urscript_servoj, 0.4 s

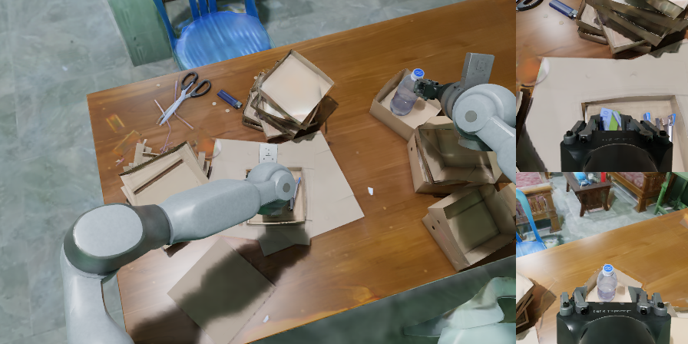R joints 49 33 -91 86 133 -27 42, 695 -420 289, 69 -17 -70, -24 -97 0, 65. L joints -21 -79 89 -73 -147 15 -51, 623 -28 26, 46 -2 -89, -13 -99 -4, 31. Camera 153 37 1106, 41 -5 -91, -11 -99 0
servoj([0.8557, 0.5832, -1.5954, 1.5084, 2.3157, -0.4779, 0.7383]) # right
rq_move(93) # right
servoj([-0.3606, -1.3856, 1.5475, -1.2671, -2.5569, 0.2606, -0.8838]) # left
rq_move(176) # left

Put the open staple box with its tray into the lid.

rq_move(92) # right
servoj([-0.3227, -1.3778, 1.5013, -1.2620, -2.5144, 0.2745, -0.9189]) # left
rq_move(202) # left
